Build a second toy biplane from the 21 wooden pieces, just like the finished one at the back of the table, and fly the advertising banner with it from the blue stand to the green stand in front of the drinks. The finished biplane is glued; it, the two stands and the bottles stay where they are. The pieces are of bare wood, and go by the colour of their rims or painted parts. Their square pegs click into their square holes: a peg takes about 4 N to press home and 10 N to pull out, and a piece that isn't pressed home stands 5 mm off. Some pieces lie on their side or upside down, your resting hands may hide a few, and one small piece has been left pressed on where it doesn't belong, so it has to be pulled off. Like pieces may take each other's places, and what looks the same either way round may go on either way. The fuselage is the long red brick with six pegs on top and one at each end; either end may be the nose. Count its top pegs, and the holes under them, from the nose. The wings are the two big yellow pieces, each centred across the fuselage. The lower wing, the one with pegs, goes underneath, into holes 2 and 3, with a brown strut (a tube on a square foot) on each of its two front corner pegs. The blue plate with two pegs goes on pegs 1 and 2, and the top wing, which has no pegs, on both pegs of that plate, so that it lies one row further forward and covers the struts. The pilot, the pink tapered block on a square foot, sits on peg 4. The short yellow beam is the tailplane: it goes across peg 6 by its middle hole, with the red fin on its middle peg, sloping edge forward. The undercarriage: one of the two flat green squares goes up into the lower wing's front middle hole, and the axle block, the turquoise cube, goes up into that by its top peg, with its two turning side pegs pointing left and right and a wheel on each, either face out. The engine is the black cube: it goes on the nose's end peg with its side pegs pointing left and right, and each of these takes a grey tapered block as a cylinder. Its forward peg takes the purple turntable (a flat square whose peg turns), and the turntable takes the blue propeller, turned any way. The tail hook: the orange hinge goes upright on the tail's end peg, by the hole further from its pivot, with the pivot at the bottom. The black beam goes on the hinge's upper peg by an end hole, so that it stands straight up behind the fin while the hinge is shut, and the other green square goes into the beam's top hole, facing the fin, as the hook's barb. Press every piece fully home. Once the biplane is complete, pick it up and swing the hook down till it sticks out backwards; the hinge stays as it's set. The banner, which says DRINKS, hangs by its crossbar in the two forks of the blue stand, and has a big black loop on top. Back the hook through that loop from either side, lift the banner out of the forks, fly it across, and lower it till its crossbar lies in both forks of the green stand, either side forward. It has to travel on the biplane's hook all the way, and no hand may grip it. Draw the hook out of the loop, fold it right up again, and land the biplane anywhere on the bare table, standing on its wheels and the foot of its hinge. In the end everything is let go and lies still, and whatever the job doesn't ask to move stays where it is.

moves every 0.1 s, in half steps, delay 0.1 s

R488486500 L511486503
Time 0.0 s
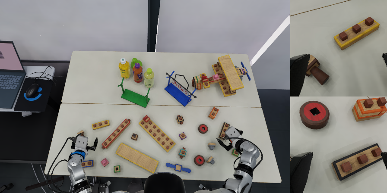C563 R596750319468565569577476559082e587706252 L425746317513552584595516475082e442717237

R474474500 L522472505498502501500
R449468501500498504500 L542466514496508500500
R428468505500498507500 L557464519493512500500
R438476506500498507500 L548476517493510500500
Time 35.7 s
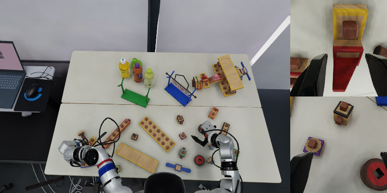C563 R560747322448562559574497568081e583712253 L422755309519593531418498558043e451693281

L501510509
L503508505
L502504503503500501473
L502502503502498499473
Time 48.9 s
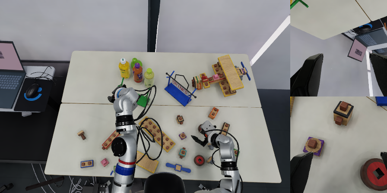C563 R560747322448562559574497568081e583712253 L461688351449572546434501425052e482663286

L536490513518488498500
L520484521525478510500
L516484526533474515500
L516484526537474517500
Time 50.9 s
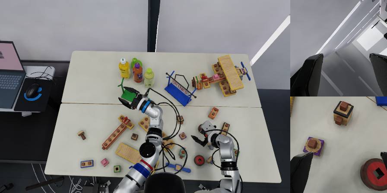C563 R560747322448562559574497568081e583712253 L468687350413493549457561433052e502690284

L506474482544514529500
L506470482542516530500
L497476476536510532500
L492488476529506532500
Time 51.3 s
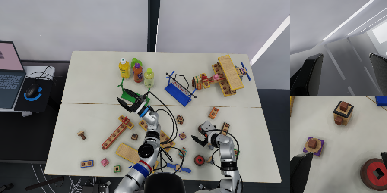C563 R560747322448562559574497568081e583712253 L467684347421465550442568455052e500697283

L497486483520504525500
L505482490514502522500
L508488490505498520500
L499496487504492521500
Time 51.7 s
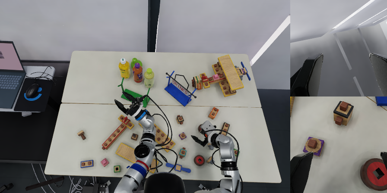C563 R560747322448562559574497568081e583712253 L466684344426451547433564462052e495702283

L499498487504492521500
L499496487504492521500
L507494493502496515500
L507492496503498508500
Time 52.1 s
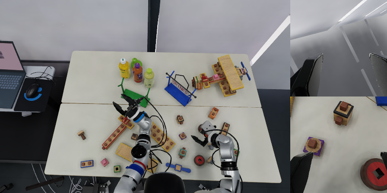C563 R560747322448562559574497568081e583712253 L465685341429444543429557459052e491705284

L504494500
hold
hold
hold
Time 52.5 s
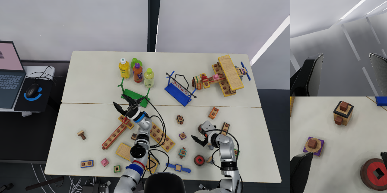C563 R560747322448562559574497568081e583712253 L465684341430443542429557459052e490706284

L495502491502494518500
L488508481501488532500
L495500480505488542500
L503488482507492545500
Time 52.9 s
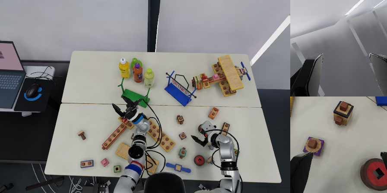C563 R560747322448562559574497568081e583712253 L465685340434437541425550456052e487708283

L509482485508494547500
L512486485507494545500
L511492484506488543500
L511496484503482543500
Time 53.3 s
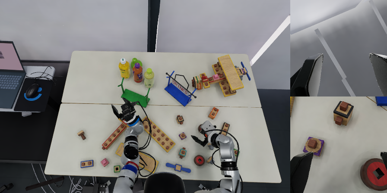C563 R560747322448562559574497568081e583712253 L467682337455418536415527454052e480710283

L512500481503478543500
L509500480505476542500
L506498480505476542500
L509498480505476542500
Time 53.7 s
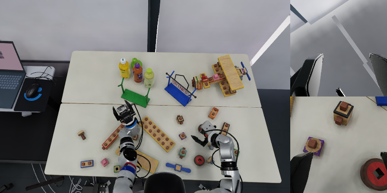C563 R560747322448562559574497568081e583712253 L470682334474409531417505445052e478712282

L508500483504478540500
L515500491502482541500
L520504502499488543500
L523506511496492547500
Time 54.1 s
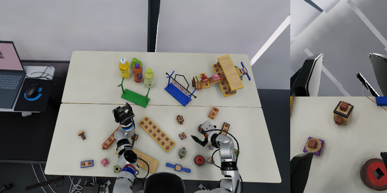C563 R560747322448562559574497568081e583712253 L474683332494405529424485437052e477714280

L524508516495494545500
L530512519492498545500
L527508516494496544500
L525506518496496543500
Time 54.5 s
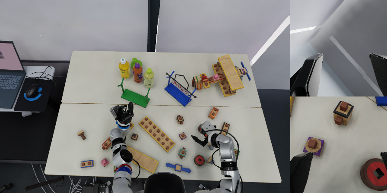C563 R560747322448562559574497568081e583712253 L480685335520408534432462437052e472712281

L521508515499494543500e472484503
L514508515500490545500
L505510509505488542500
L497510502509484541500
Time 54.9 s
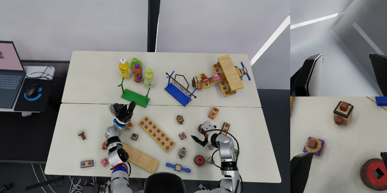C563 R560747322448562559574497568081e583712253 L485688338544418537447443437052e467710282

L491514501512484542500
L492510498514484541500e478494495
L488510500514484541500
L490508499515484540500
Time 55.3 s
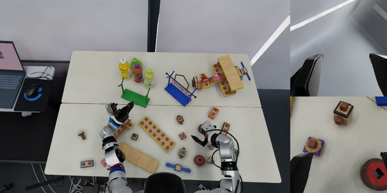C563 R560747322448562559574497568081e583712253 L486693339561431538468434432052e464709281

L487506498518484541500
L486512497519486542500
L483510496519486542500
L482510494519488542500
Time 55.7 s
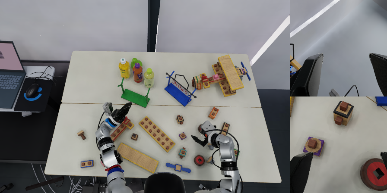C563 R560747322448562559574497568081e583712253 L485697339573443539488434426052e462709280

L486508492521490541500
L484510493522490543500
L482514494517492543500
L480516498514494545500
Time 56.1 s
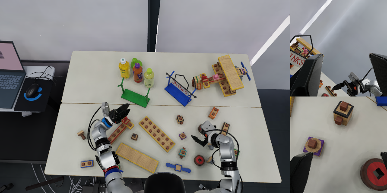C563 R560747322448562559574497568081e583712253 L484703338584463539511440421052e458708279

L480518498511496545500
L483516496510498543500
L488512481507508542500e469486488
L492506468506516541500e465486482
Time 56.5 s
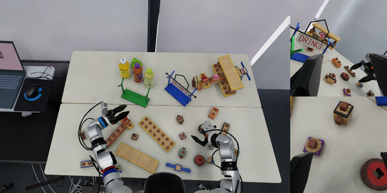C563 R560747322448562559574497568081e583712253 L482708338590483540526447419052e456707279

L498504459500512538500
L510504459496506535500
L508490471499502522500
L507482477500498519500
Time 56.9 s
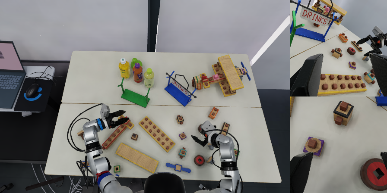C563 R560747322448562559574497568081e583712253 L480714331594511533535453419052e449707273

L501486478497494518500
L500488474495492519500
L499480484500494512500
L498484489501490513500e481494481
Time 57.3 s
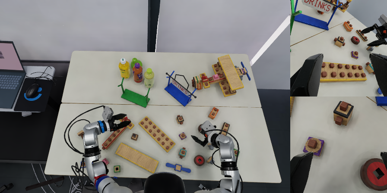C563 R560747322448562559574497568081e583712253 L482716327591525534542454422052e447709269

L495490491497484518500e481494481
L497492488497486518500
L500494488495484519500
L492494491496480524500
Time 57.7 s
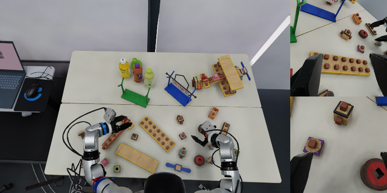C563 R560747322448562559574497568081e583712253 L482717326584538539553456427052e445708267

L493494493496482521500
L494490494499490510500
L494486499
L496482500505498497500
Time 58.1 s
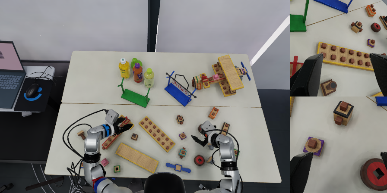C563 R560747322448562559574497568081e583712253 L481719325576549543564461434052e444708267

L497482502507498496500
L497482502507498496500
L496486500
L497494499
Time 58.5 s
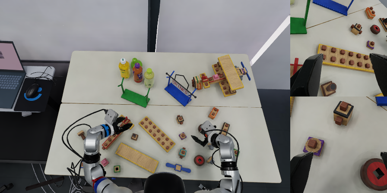C563 R560747322448562559574497568081e583712253 L481718325576548545564461433052e444708267

hold
hold
L500506496494492513500
L499514494490484525500
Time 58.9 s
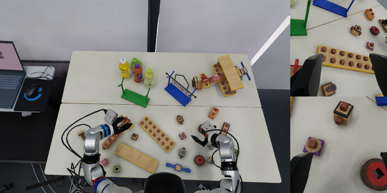C563 R560747322448562559574497568081e583712253 L481717325575548546564462434052e444708267

L496518493487478536500
L490522495488478538500
L487524494486478539500
L490526492486482539500
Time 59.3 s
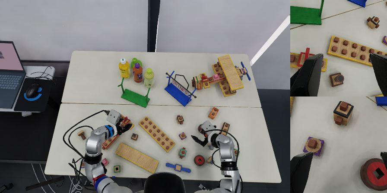C563 R560747322448562559574497568081e583712253 L478720325557564551579473445052e445707269

L493526493488484538500
L491530494488486538500
L480530498495488541500
L472532501497492544500e490474499
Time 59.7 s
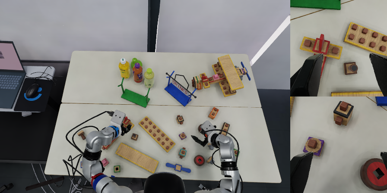C563 R560747322448562559574497568081e583712253 L476724324535578552588491454052e444702270

L483548487501492532500e481494477
L499562472502492515500
L517564466501494502500
L520554476500492500500
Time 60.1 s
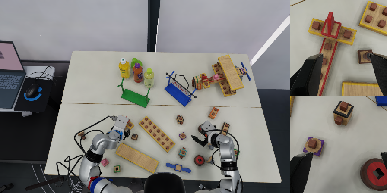C563 R560747322448562559574497568081e583712253 L472733321519583552591505458052e441702267

L524550483496490500500e504522488
L524554483491492501500e506518494
L518550484491494501500
L510534489493496500500
